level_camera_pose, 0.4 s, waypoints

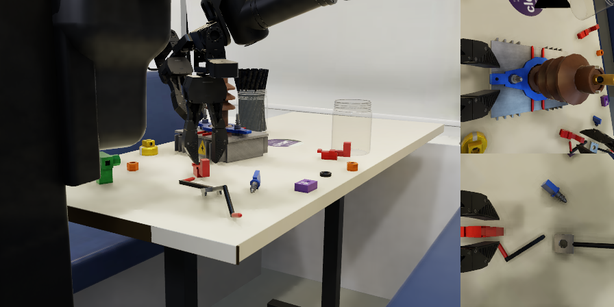R -53 248 1130, 0 100 1, -95 1 -32, 36. L -97 207 1479, 39 82 -43, -74 0 -67, 37. Camera 297, 0 21 98, 100 0 0
R487562533500600501405501468036 L476552620539582457426500433037

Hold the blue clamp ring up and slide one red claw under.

R486565532500600500405500467004 L477554618539582457425501434008
